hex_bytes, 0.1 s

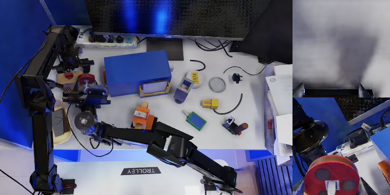R -199 710 337, -16 3 99, 86 50 13, 61. L -276 843 427, 3 98 -18, 99 0 15, 62. Camera 856, 2 93 37, 100 -3 0

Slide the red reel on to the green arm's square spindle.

8088097FF8008008001237F38048038017F38044A1
